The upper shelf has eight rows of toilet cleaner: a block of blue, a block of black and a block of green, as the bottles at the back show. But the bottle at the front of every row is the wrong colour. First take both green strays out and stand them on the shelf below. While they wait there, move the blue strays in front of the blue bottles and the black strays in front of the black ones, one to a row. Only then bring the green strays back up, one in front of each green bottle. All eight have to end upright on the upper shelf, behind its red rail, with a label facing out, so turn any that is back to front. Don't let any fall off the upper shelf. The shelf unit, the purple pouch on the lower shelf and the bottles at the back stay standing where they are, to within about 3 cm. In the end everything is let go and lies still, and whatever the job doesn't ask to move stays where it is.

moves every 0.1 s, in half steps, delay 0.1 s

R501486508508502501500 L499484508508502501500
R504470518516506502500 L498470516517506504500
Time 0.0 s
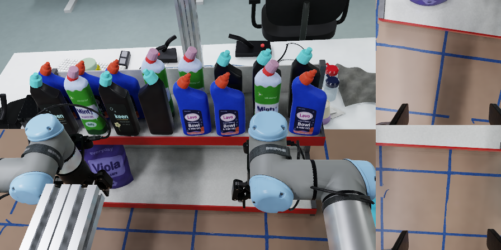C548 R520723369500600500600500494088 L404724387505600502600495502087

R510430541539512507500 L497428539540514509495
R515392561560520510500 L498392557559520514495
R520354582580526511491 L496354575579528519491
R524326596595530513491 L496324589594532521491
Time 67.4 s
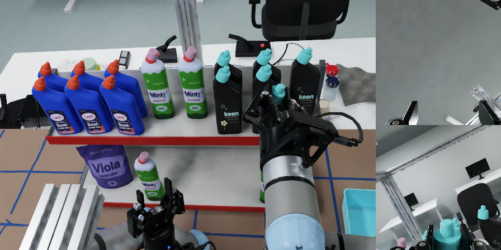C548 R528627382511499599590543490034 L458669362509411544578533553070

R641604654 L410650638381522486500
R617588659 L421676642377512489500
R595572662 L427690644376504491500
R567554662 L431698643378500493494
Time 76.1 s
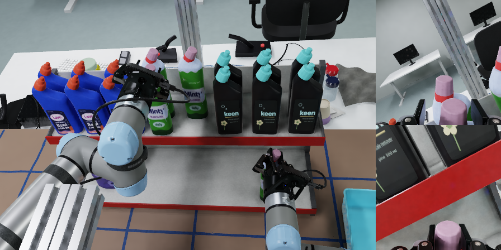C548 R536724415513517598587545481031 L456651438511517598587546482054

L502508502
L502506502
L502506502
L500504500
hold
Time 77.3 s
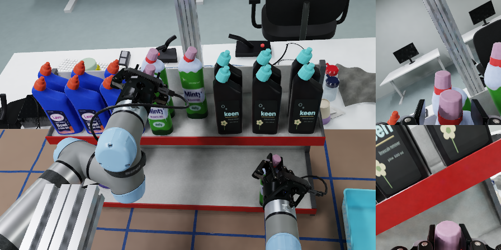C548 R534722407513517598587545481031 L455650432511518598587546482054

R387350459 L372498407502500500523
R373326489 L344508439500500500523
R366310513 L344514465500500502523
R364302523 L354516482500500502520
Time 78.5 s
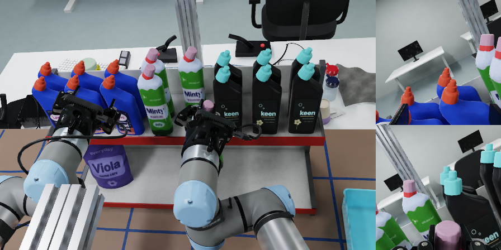C548 R489658409513517598587545481031 L424651419511518598587546482087

R443402627
R472440645
R491482637
R503514623
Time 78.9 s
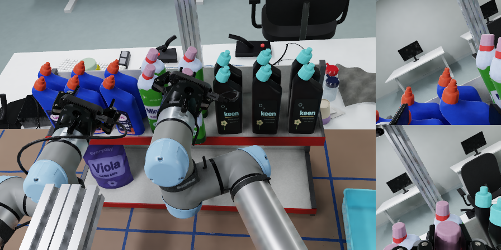C548 R480644423513517598587545481031 L424651419511518598587546482087

R506538586
R506552556
R504550532
R502546516
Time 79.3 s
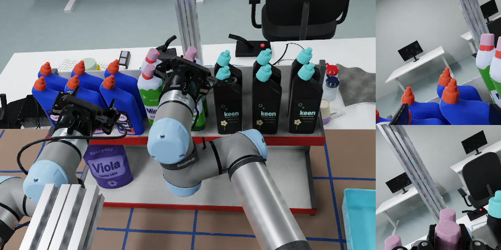C548 R481646434513517598587545481031 L424651419511518598587546482087

R501536508498500500525
R501526506498500500525
R501518504498500500525
R501512504500500500525
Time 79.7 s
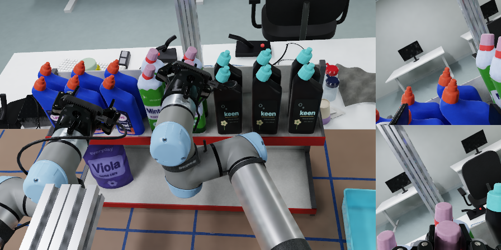C548 R481650435513517598587545481034 L424651419511518598587546482087

R501510504500500500518
R501510504
R501510504
R501510504
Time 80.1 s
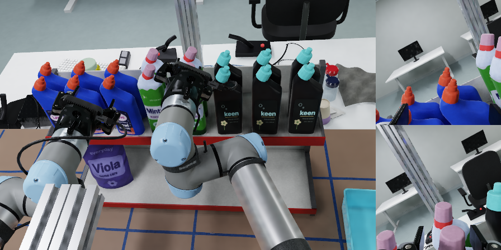C548 R481650435513516598587545481055 L424651419511518598587546482087

R500510502
R500508502
R500508502
R500506502
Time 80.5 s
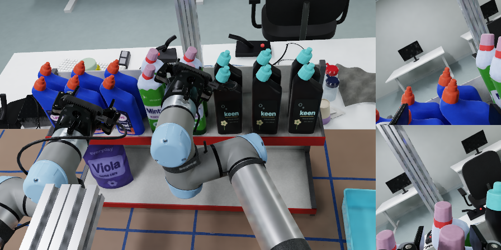C548 R481651436513516598587545481055 L424651419511518598587546482087

R500506502
R500506502
R500506502
R500504502
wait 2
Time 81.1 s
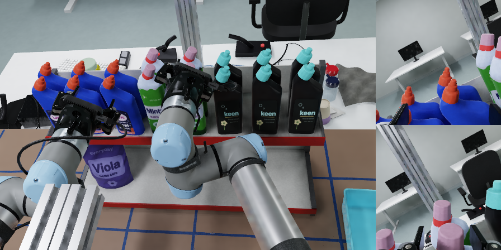C548 R481651436513517598587545481055 L424651419511518598587546482087

R497496482
R497492462
R490482413
R485470367
R482466345500500502523
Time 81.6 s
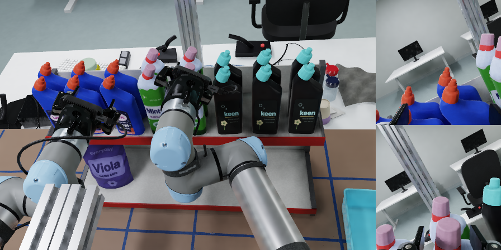C548 R480652432513517598587545481055 L424651419511518598587546482087

R481464335500500502523
R485470361500500502533
R488476387500500500533
R493484424500500500519
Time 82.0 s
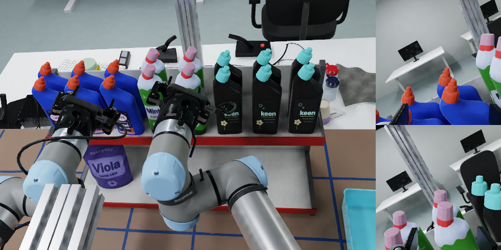C548 R478648414513517598587545481074 L424651419511518598587546482087

R496488454500500500510
R498492474
R498494486
R499494492
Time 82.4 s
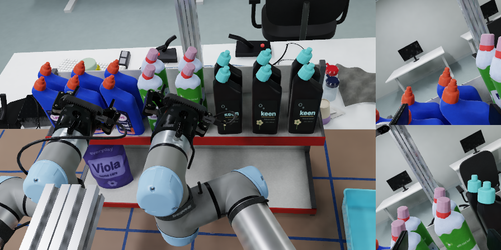C548 R478647407513518598587545481088 L424651419511518598587546482087

R499494494
R499494496
R499494496
R501494496
R501494496
R501496496
R500496498
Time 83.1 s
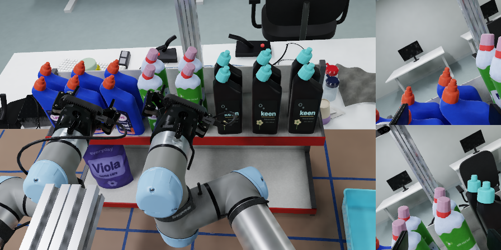C548 R477647407513518598587545481088 L424651419511518598587546482087

hold
hold
hold
hold
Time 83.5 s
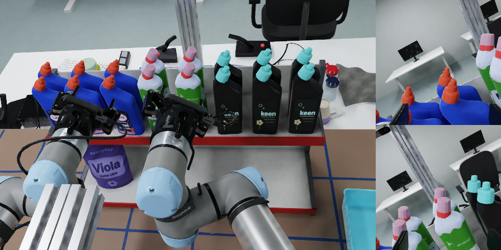C548 R477646406513518598587545481088 L424651419511518598587546482087

hold
hold
hold
hold
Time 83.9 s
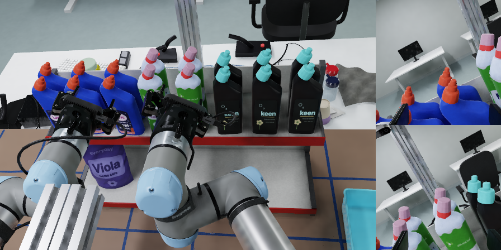C548 R477646406513517598587545481088 L424651419511518598587546482087

hold
hold
hold
hold
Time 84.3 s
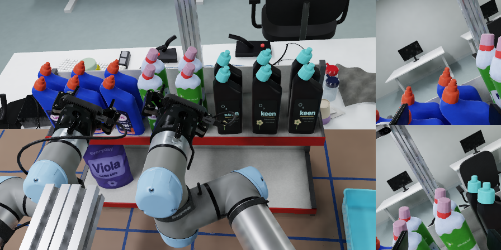C548 R477646406513517598587545481088 L424651419511518598587546482087

done
